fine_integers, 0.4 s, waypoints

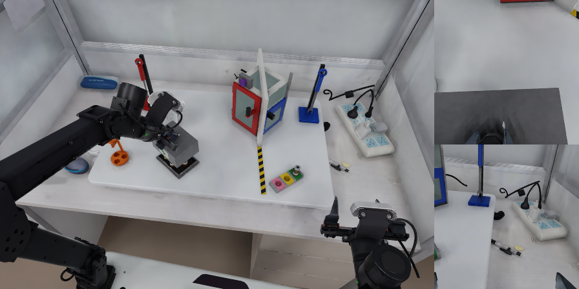R 243 -293 102, 100 2 -9, 3 -99 10, 88. L 359 189 125, 54 -38 -75, -57 -82 0, 17. Camera -110 -37 710, 61 13 -78, 18 -98 -2
24310,-29317,10211,22761,1342,20781,8780,35890,18939,12517,26245,-8291,9959,1689

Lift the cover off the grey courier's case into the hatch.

24311,-29318,10226,22759,1339,20785,8780,31681,7377,14147,22261,-13880,8436,0
